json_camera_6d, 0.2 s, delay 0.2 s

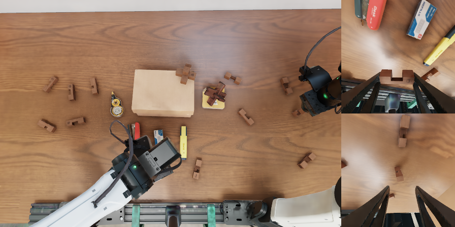R 442 -27 619, 21 23 95, 91 -39 -10, 52. L -46 174 624, 15 23 96, 89 -45 -3, 61. Camera 705, -1 -25 -97
{"right": {"position": [0.442, -0.027, 0.619], "rotation": [-0.352, -0.891, 0.287, 0.913, -0.394, -0.104], "gripper": 0.052}, "left": {"position": [-0.046, 0.174, 0.624], "rotation": [-0.428, -0.863, 0.269, 0.892, -0.451, -0.030], "gripper": 0.061}}

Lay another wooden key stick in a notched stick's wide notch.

{"right": {"position": [0.448, -0.029, 0.622], "rotation": [-0.502, -0.833, 0.232, 0.864, -0.494, 0.097], "gripper": 0.052}, "left": {"position": [-0.046, 0.174, 0.624], "rotation": [-0.429, -0.862, 0.270, 0.891, -0.453, -0.031], "gripper": 0.020}}
